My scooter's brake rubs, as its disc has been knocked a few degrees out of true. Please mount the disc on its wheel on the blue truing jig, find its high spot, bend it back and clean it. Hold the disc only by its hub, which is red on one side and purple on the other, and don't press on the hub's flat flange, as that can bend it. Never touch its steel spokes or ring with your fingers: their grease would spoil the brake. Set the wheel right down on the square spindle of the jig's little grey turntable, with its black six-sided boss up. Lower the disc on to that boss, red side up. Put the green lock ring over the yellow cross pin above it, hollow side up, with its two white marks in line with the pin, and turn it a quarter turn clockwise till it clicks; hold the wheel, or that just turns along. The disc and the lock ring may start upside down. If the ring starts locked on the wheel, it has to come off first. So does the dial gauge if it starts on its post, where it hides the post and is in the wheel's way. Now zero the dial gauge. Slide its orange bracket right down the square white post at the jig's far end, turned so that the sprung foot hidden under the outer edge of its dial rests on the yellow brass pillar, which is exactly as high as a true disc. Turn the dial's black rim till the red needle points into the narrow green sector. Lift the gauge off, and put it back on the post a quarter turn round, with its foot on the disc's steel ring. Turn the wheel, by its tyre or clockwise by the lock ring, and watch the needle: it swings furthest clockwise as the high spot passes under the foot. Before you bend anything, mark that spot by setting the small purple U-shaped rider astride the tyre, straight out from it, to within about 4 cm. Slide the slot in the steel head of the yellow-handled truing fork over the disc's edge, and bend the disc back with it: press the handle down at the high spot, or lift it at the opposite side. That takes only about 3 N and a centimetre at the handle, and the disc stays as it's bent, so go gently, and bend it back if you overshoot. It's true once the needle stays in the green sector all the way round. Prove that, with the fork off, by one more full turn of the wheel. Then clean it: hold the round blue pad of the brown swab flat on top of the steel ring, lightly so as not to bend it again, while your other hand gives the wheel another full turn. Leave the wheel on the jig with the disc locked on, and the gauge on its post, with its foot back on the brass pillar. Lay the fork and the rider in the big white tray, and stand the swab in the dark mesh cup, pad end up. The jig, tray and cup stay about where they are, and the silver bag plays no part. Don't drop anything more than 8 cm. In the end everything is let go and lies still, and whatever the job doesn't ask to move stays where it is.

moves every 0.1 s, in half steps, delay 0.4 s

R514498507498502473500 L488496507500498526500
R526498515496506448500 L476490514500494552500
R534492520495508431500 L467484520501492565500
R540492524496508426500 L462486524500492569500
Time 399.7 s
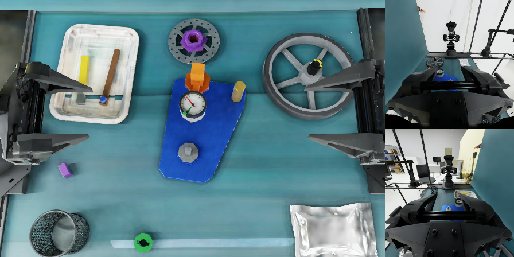C574 R541620287400503503503499600070 L458621290600505500500499400070

R544498523493510425500 L460492523499492572500
R543506521492510423500 L460498523498490574500
R527500513495506450500 L476496514500494548500
R510490509498504479500 L490490508499498520500
R500484504 L500488504
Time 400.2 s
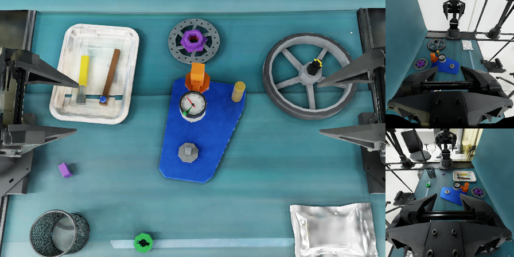C574 R547623290412547506507501600070 L453622293589546503505498400070

R496484502 L502486506
R496484502 L503488503
R496484500 L503488503
R496490500 L503492503
R498492501 L501494502
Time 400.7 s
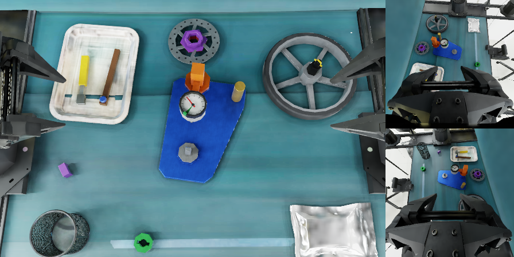C574 R552625292430571507511501599070 L449623295572569505508499400070

hold
hold
hold
hold
hold
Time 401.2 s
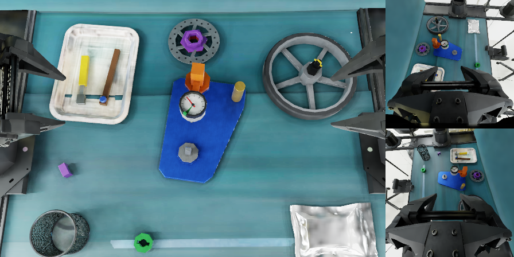C574 R551624293429570507511501599070 L449621295573568505508499400070

L532518519525520518500
L564536539547540535500
L582550553554552547500
L586552556552558548500
L586548556545564546475
L586546556539568547475
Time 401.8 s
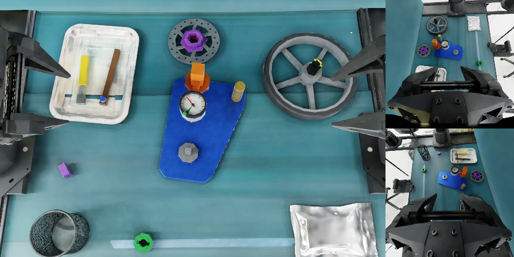C574 R551623292429570507511501599070 L451622296572570505503505400070

L585544554532572545486
L584542552527576545500
L581540551520578544500
L581540551516580543500
L579536550509582542500
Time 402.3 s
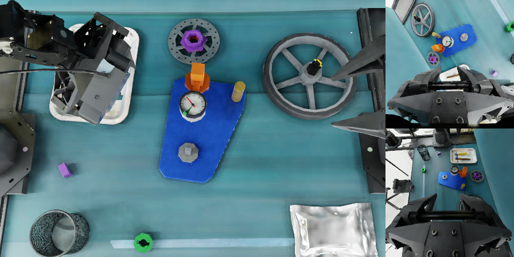C574 R551623292429570507511501599070 L472635309542590509442534426046

L577534550503582540500
L562528540498566531500
L544522529496550521500
L521516515497526510500
L505514502499510503500
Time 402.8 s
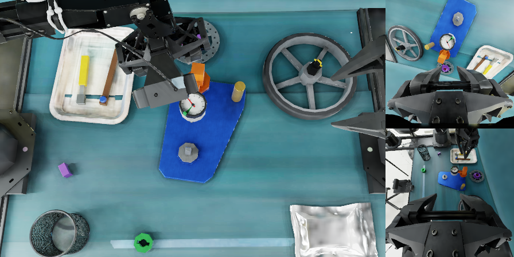C574 R551623292429570507511501599070 L492647321512599505402513486045

L498500496
L496488495
L493486494
L491486495
L491484495
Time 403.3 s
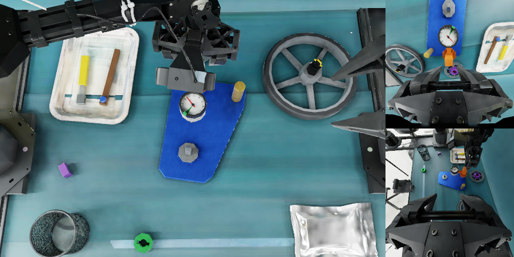C574 R551623292429570507511501599070 L500656327499600501401499515045

L491484495
L491484495
L494482496
L497482497
L498486496
L501494497
hold
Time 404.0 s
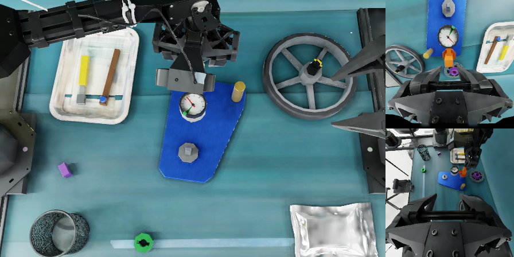C574 R551623293429570507511501599070 L499656327499600501401499515045

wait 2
L503518497
L506532493499498503500
L507530495
L506536493
L504546494
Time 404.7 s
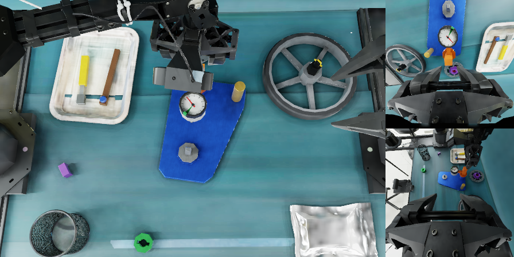C574 R551623293429570507511501599070 L499655327500600501401500515045

L503550497
L503540497
L501538497
L501538497
L501540497
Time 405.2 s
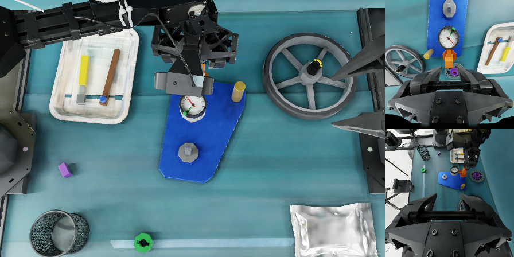C574 R551623293429570507511501599070 L499658326501600501401501515045

L502540499
L502542499
L501536497
L501530497
L499526498
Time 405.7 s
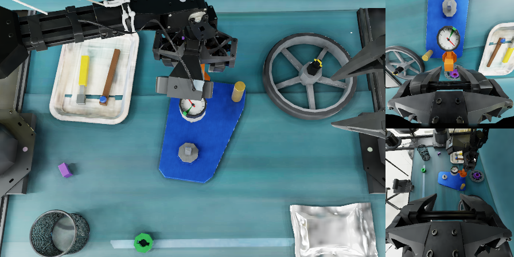C574 R551623293429570507511501599070 L500661326501600501401501515045

L499524498
L499524498
L501522497
L502518499
L501508497
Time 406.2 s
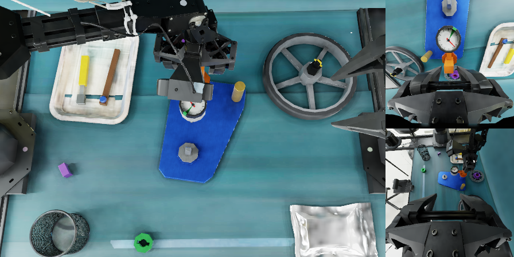C574 R551623293429570507511501599070 L500664326501600501401501515045

hold
hold
hold
hold
hold
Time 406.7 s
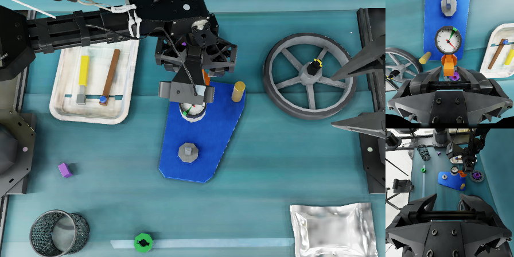C574 R551623293429570507511501599070 L500666326499600501401499515045

L501500502500500500460
L501500502502500499460
L501500502502500499469
L500500500500500500475
L501500502500500500475
L500500500500500500475
R513536531495516483500 L505464502501500497490
R526572563490534465500 L510428504502500495490
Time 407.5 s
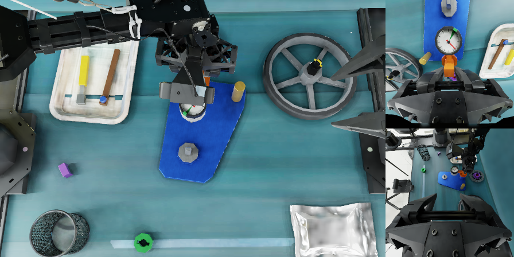C574 R551623293429570507511501599070 L500666326499600501401499515026

R536592587485546454500 L508412503502488495490
R539596590483550453500 L505408502501478493490
R539590590479550455490 L498436501500440496490
R537584589478550457490 L490462497500406496490
R536584587476550458494 L495470498501390493490
R533580586475548461500 L499470498503388490490
R536580587472546464500 L501468497502388488490
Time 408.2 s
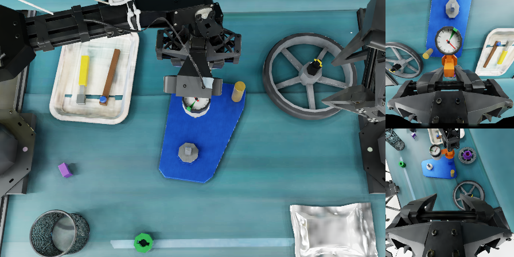C574 R555635306449584517535503594070 L500659326498600501400498508026

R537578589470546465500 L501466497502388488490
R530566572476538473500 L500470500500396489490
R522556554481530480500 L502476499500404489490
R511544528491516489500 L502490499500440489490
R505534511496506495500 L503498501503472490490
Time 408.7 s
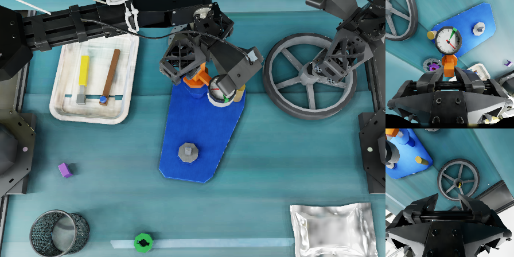C574 R563657328489599509570501571061 L501658325498600500436498423026

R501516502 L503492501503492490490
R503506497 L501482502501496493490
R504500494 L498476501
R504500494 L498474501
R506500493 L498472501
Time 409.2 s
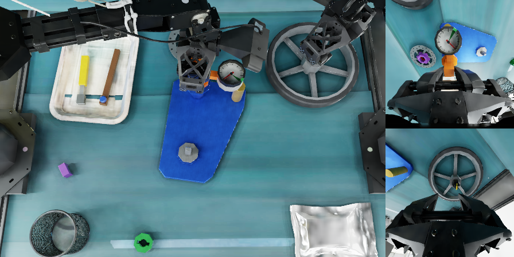C574 R566669338502600499581499559061 L502661326500600500484500401026

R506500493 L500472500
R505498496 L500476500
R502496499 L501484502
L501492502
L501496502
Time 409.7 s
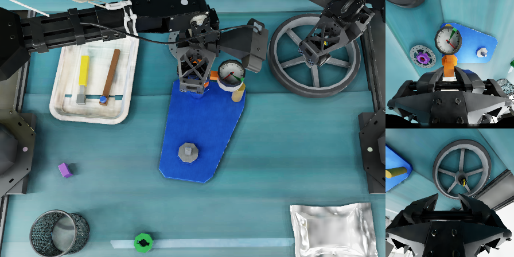C574 R566670337502600498581499559061 L502661326501600500485500401026

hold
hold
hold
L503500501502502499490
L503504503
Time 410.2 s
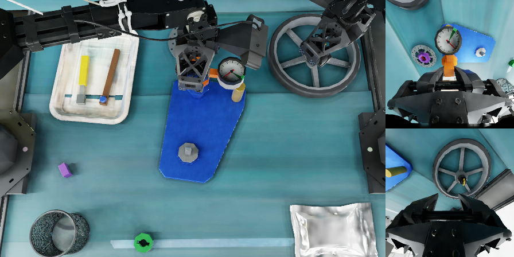C574 R567670337502600499581499559061 L502658325503600500485501401026

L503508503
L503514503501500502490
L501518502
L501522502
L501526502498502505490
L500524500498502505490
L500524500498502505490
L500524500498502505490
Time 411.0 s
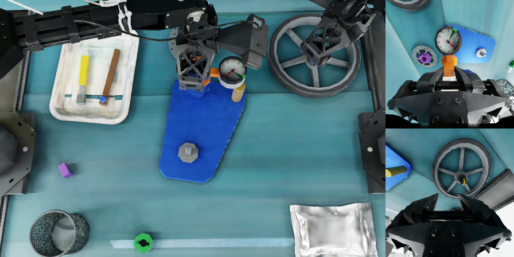C574 R567670337502600499581499559061 L502658326504600501485502401026

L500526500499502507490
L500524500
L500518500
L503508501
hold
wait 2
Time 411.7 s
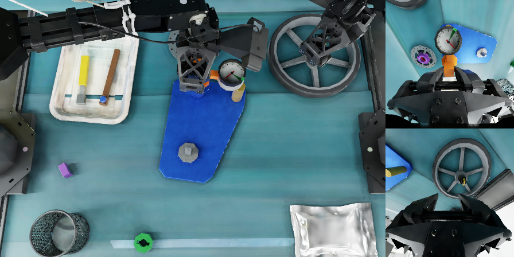C574 R567670337502600499581499559061 L502661326502600500485501401026

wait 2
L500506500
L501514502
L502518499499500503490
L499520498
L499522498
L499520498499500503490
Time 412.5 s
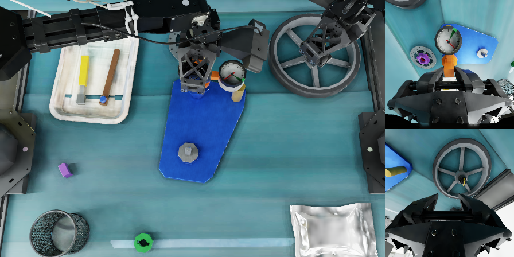C574 R567670337502600499581499559061 L502662326501600500484501401026

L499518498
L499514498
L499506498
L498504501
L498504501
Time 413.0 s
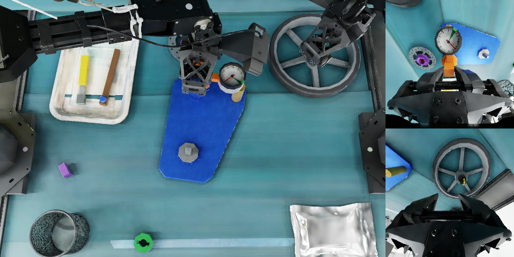C574 R567670337502600499581499559061 L502665326500600500484500401026

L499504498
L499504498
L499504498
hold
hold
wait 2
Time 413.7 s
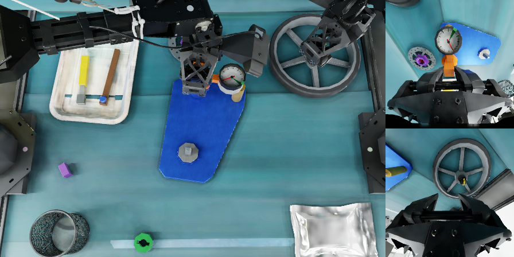C574 R567670337502600499581499559061 L503666326499600500484500401026

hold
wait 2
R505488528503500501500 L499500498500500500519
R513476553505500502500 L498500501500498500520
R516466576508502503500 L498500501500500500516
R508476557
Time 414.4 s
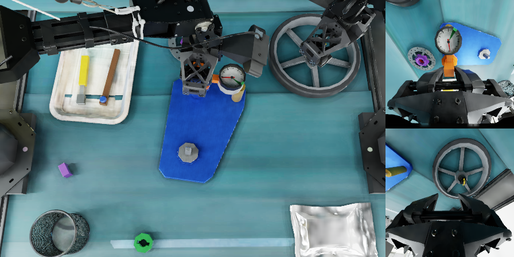C574 R567670337502600499581499559061 L503666326499600500484500401026

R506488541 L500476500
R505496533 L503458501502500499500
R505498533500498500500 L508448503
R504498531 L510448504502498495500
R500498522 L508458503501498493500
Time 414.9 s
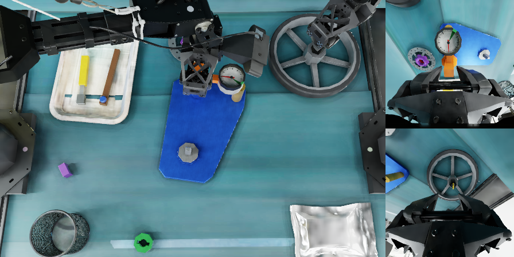C574 R570666346501600501581498558061 L503666326500600500484500401044

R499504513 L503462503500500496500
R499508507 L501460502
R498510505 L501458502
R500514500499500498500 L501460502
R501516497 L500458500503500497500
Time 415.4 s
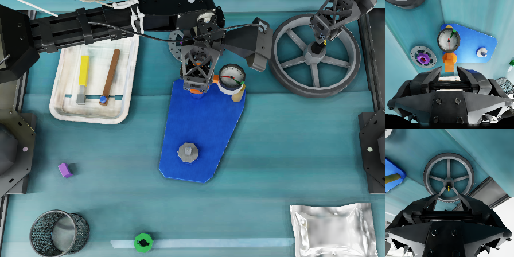C574 R572667350501600501580498560061 L503661326499600499484499401044

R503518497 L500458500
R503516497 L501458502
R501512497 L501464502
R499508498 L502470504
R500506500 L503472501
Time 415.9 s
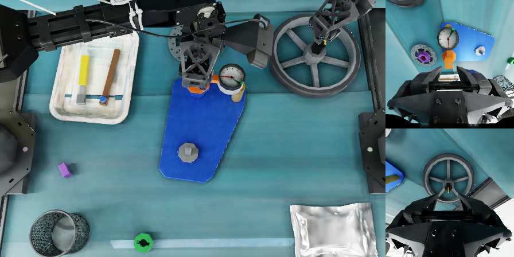C574 R572668351501600502580498560061 L502657326497600499484498401044

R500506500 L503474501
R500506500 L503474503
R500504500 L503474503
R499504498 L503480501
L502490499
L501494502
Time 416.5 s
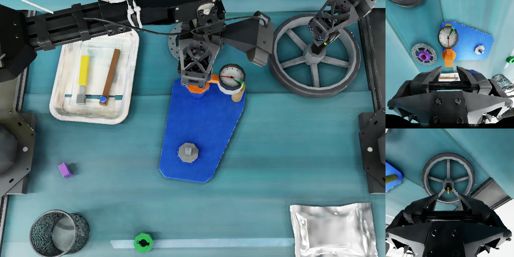C574 R572669350501600501580498560061 L502656326497600499484499401044

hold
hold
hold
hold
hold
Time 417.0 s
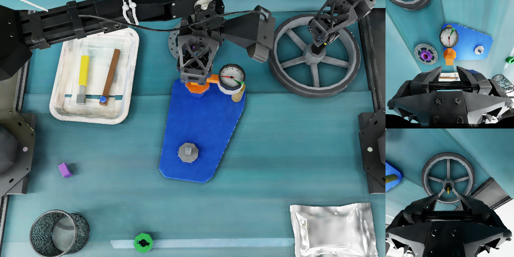C574 R572670350502600501580498560061 L502653326499600500484500401044

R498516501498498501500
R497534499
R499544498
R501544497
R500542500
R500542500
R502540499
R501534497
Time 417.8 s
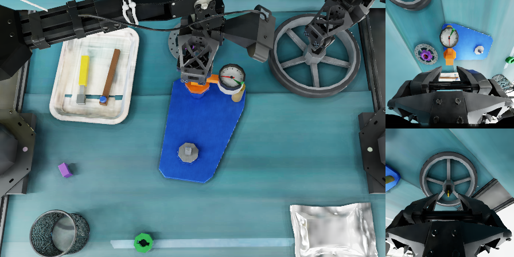C574 R572674350502600500580498560061 L502652326499600500484500401044

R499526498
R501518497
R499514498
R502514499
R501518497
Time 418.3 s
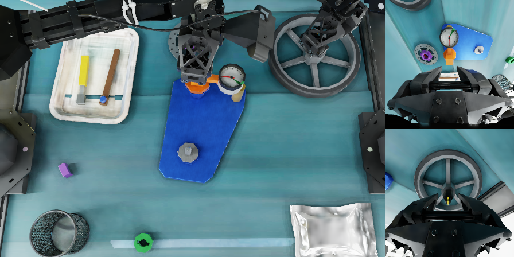C574 R572684350502600500580498560061 L502652326499600500484500401044

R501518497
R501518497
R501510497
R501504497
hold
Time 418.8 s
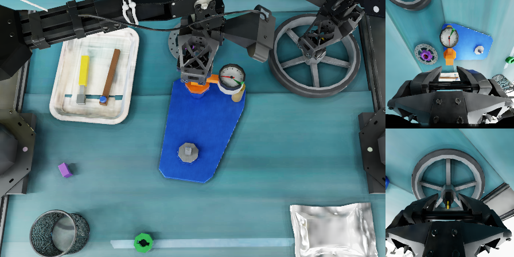C574 R572687350502600500580498560061 L502652326499600500484500401044

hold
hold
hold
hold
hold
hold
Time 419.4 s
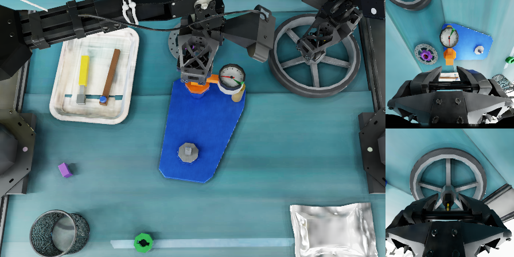C574 R572689350502600500580498560061 L502652326499600500484500401044

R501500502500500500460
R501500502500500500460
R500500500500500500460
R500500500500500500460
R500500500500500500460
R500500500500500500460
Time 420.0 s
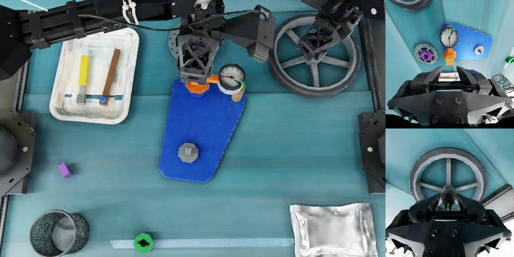C574 R572689350502600500580499560045 L502652326499600500484500401044

R494466507503500501490 L496488538498484501500
R491430515 L494478576498468501500
R489406515505502502490 L484522597497458503500
R486396514509502505490 L477574602497456508500
R472384496506508504490 L483598596497460508510
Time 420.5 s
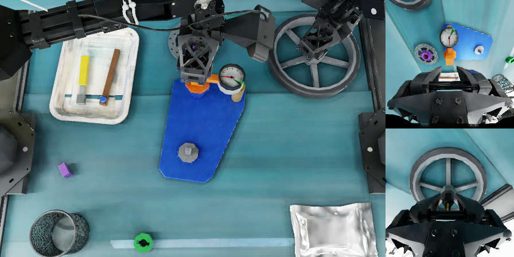C574 R572689350502600500580499560044 L502652326499600500484500401044

R457374481506516504490 L487602585496462506510
R444366469506518504490 L494596585497464503506
R441364466507520506490 L497586592499464498500
R435368462507520506490 L498576574500472500500
R430374457507518506490 L496566554500480500500
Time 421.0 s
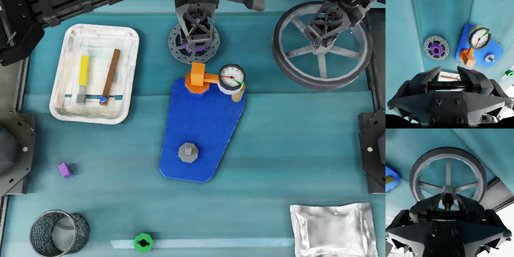C574 R570672349503600498582498557044 L501657346500600500513500401051

R416396444505514507490 L497560523499490503500
R406414435505510507490 L497558508497496503500
R396444426505506507490 L494548500496498506500
R391466424504504505490 L493538499496498506500
R390480422502506506490 L493528499498498505500
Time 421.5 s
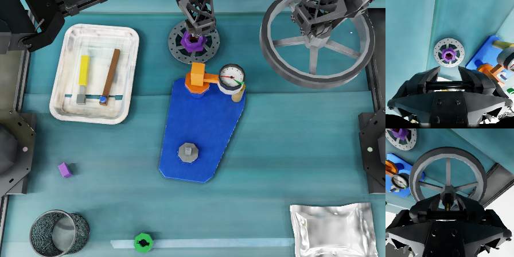C574 R557649339503600498590498543044 L500670361502600501534500406054

R388482423502508506490 L493524499
R388484423502510506490 L491526499496498506500
R388484423503512507490 L491524499495498504500
R389482420501514508490 L491520499
R389478420501516508490 L494510500
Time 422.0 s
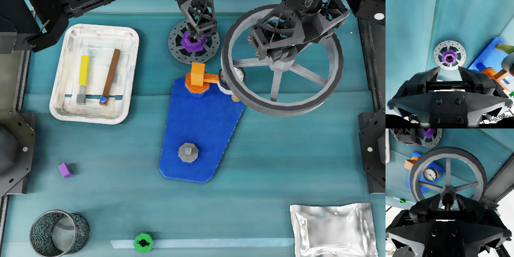C574 R536642321502600499593498537044 L501674362502600501535500406054

R389478420501520508490 L496506502
R389478418501520508490 L498504501
R399504427501530508490
R411532435501538508490
R447574461500544504490
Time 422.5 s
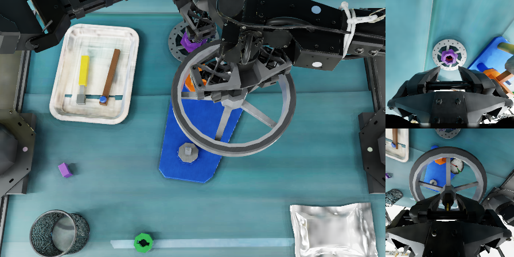C574 R512643303502600498597499526044 L500676361500600499535499406054

R476602484502546504490
R493594499502536504490
R495576504502528504490
R494548507500516506490
R494532507500506506490
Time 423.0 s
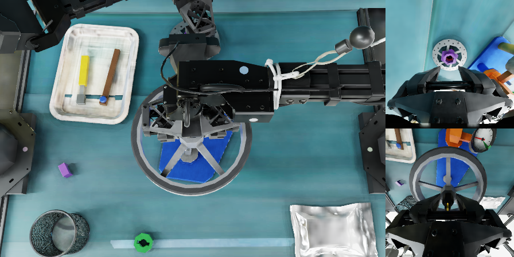C574 R495655289501600498600499499044 L499677361500600499535499406054

R492522506501502508490
R488518507501502508490
R490506506502502506490
R493494505
R493484505
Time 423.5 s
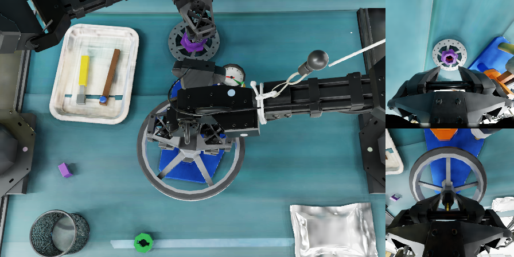C574 R495672289501600498599499484044 L500677361500600499535499406054

R495482504
R495482504
R495482504
R495482504
R494482502
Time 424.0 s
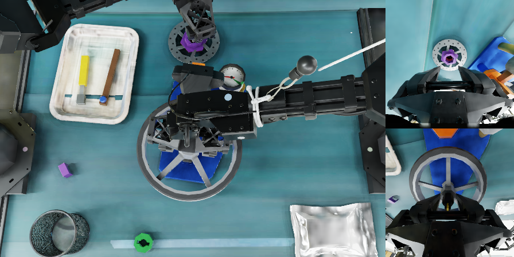C574 R494676289500600498599500484044 L500677361500600499535499406054

R495484504
R495484504
R496484502
R496486500
R496492500
hold
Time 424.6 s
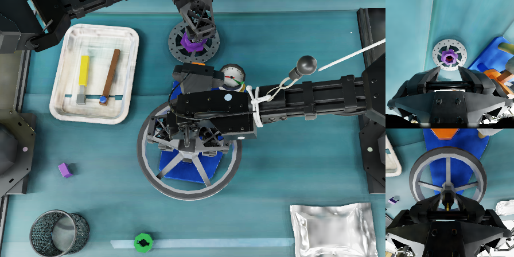C574 R494676290500600499599500483044 L500677361500600499535499406054

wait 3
R499500498
R498500496
R500500496
R500502496498500501490
R500502494
R500502496
R502504495
